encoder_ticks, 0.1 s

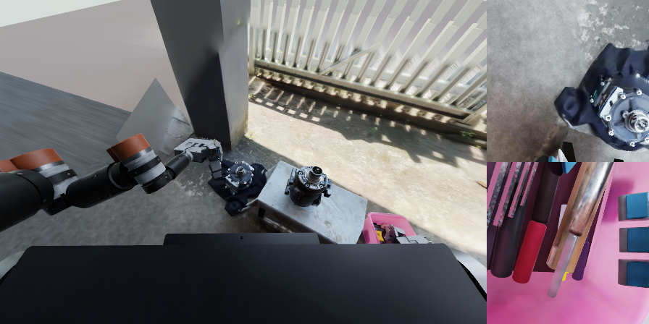R joints 103 -90 81 15 -85 -87 -42, 269 -753 92, -16 -8 -98, 44 89 -14, 51, tips -99 -59 140, -108 -124 141, -82 -142 138, -55 -157 135. L joints -142 -84 -24 98 5 -76 116, 520 116 399, -32 -3 -95, 90 31 -31, 109, tips -102 46 144, -137 175 141, -108 191 140, -76 201 139. Torso joints 28. Base. Camera 129 -2 964, 61 -1 -79, -1 -100 0
3222,1029,2966,2218,1083,1056,1571,51,-99,-59,140,-108,-124,141,-82,-142,138,-55,-157,135,430,1089,1771,3165,2102,1182,3371,109,-102,46,144,-137,175,141,-108,191,140,-76,201,139,28,0,0,2048

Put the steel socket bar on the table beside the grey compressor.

3232,1028,2966,2196,1083,1058,1582,54,-99,-58,140,-107,-123,141,-82,-141,138,-55,-157,135,430,1089,1771,3165,2102,1182,3371,112,-102,46,144,-137,174,141,-108,190,140,-75,200,139,28,0,0,2048
